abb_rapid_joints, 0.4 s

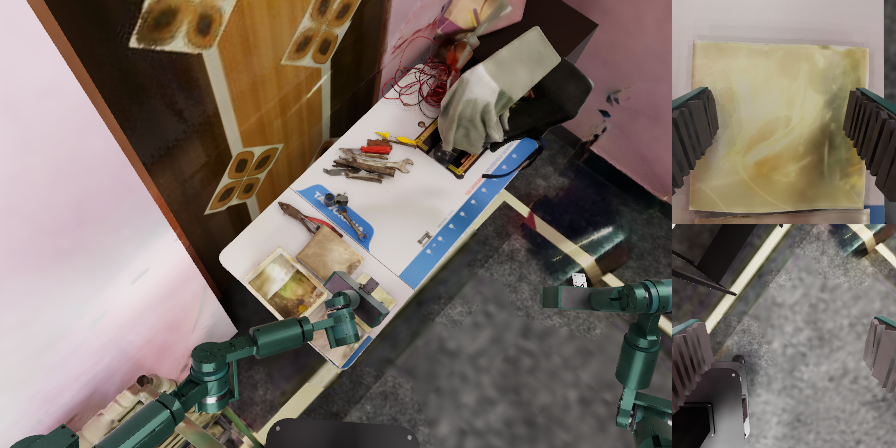R joints -76 61 114 -121 30 127 9, 443 -453 232, 26 0 -97, -1 -100 0, 80. L joints 34 107 -12 -32 -40 51 -34, 480 -33 42, 32 -27 -91, -63 -78 1, 68. Camera 71 48 1430, 40 1 -92, 6 -100 2
T_ROB_R: MoveAbsJ [-75.7,61.2,114.5,-120.6,30.3,127.3,8.6], vmax, fine, tool0;
T_ROB_R: g_MoveTo 80.0;
T_ROB_L: MoveAbsJ [34.2,107.0,-11.9,-32.0,-40.4,51.0,-34.0], vmax, fine, tool0;
T_ROB_L: g_MoveTo 68.2;

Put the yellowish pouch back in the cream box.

T_ROB_L: MoveAbsJ [33.9,107.3,-7.1,-30.0,-44.3,48.4,-34.5], vmax, fine, tool0;
T_ROB_L: g_MoveTo 68.8;
